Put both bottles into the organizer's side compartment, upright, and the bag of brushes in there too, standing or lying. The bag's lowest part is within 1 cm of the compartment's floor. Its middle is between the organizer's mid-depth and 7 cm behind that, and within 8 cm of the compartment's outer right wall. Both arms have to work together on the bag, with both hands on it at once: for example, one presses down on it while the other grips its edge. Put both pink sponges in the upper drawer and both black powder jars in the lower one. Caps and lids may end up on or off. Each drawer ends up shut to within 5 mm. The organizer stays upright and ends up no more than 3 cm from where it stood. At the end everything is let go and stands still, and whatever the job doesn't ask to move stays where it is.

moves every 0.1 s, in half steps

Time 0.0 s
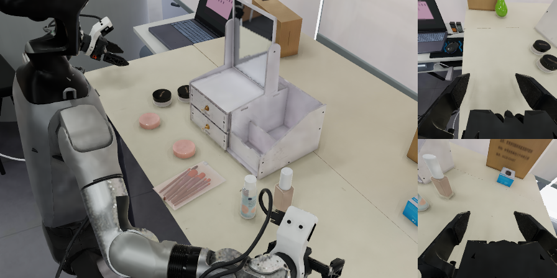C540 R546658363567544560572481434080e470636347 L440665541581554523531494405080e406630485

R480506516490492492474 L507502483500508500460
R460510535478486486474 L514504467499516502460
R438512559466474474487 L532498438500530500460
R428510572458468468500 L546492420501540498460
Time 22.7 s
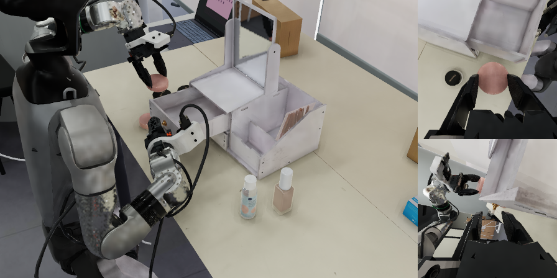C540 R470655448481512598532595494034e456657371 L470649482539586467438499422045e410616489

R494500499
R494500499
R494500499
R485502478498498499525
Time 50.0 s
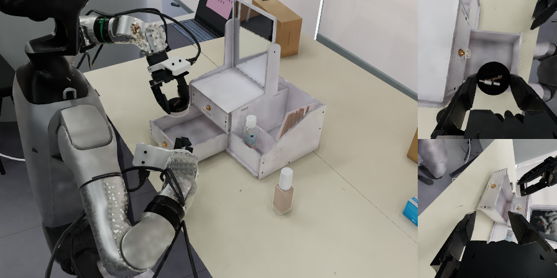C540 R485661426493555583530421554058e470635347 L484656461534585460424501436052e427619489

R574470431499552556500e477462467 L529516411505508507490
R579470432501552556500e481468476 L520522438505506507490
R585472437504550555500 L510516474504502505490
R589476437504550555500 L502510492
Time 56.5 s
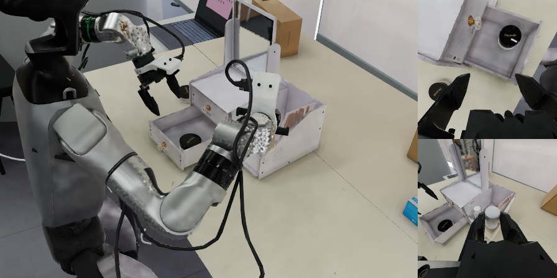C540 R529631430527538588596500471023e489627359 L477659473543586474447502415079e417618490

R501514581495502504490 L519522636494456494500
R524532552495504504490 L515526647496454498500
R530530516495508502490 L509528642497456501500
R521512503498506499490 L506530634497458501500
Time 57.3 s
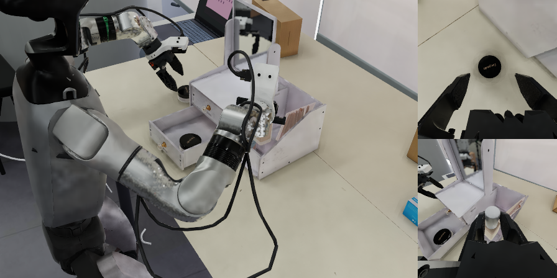C540 R530636440526542587596502471023e494628368 L481666509553584490484499401079e420621490

R505494498 L491502511
R505492498 L494502506
R506494497 L494500506
R506494497 L494498506
R506492497 L494498506
R506494497 L494500506
R506494497 L494500506
R506492497 L494498506
R506494497 L494498506
R506494497 L494498506
R506494497 L494498506
R506494497 L494498506
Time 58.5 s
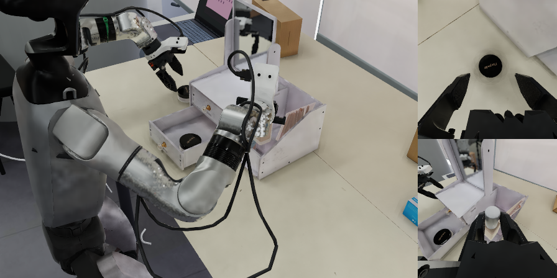C540 R530636440526542587596502471023e494628368 L481667509553584490484499401079e420621489

R506494497 L494498506
R506494497 L497498505
R504496497
R504498497
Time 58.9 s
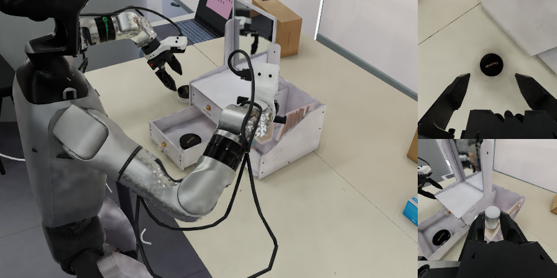C540 R530635440527541587595502470023e494629368 L480667510553585491485499401079e420621489

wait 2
R505516498500504500490 L510516499501500503500
R507532499500506500490 L520532497502500505500
R507554499 L524542497502502508500
R504566500500504500490 L521544500503500506500
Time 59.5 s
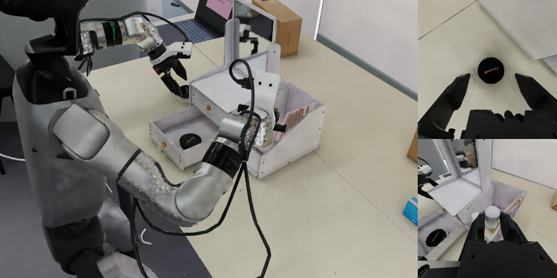C540 R531642440529541586594502467023e492632368 L484671509551585490485498401079e424624489

R504564502 L518542501
R501556503 L516538500
R501544503 L511522501
R499540502 L506510501
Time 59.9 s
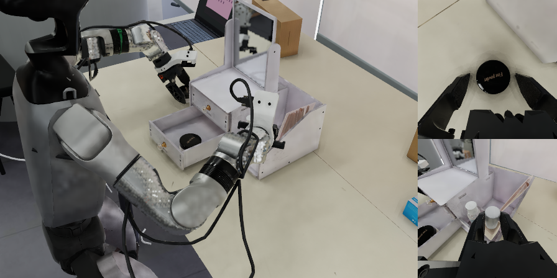C540 R532651440530541586594502466023e489636367 L486676509550586491486498401079e428626488

R496524503 L503504499502502501463
R496512503 L504502497502504501463
R496504503 L502502496502504501477
R496504503 L502502496501502503491
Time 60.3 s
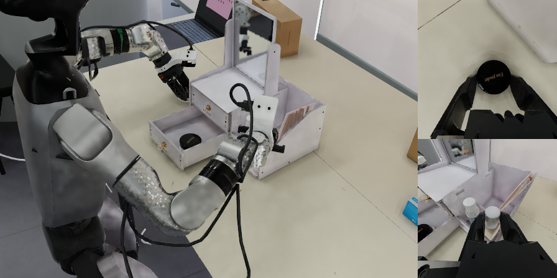C540 R532653440531541586594501466023e489637367 L486677509550586491485499401052e428626488

R496502503 L502502496501502503491
R495502502 L502502496499502502491
R494502503502498501514 L502504496
R494502503502498501512 L503502495
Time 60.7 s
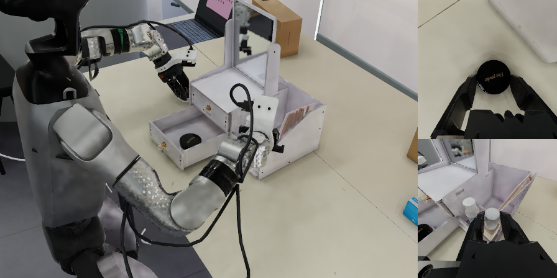C540 R532653440531540586594501466026e489637367 L486677509550586491486498401052e428626488

R494502503502498501508 L503502495
R495506502 L503502495
R495506502 L503502495
R496506500 L503502495
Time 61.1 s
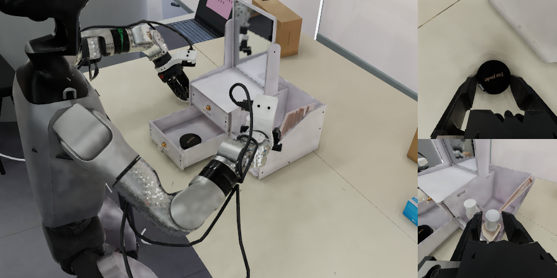C540 R532652440530539587594501467034e489637367 L486677509550586491485498401052e427626488

R496506500 L503502495
R496506500 L503502495
R489488483 L489478478502510501490
R484468466 L476454461502518501490
R453472456500498509466 L467432420501540503490
R429486454503498515466 L470424385497556501490
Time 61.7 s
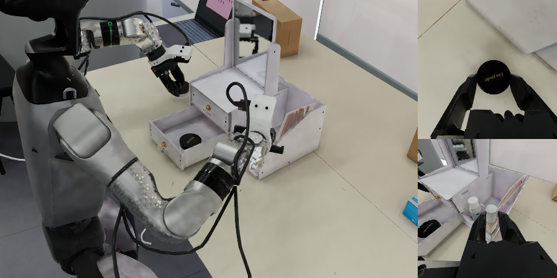C540 R528649433530541586594503466010e486636361 L481668502547587486471501404052e422622489

R394514455507496524481 L479434356497568501490
R377528457510496528500 L486448344497572501490
R366536465510496531500 L501468345497568501490
R367536472511496529500 L506484353497564501490
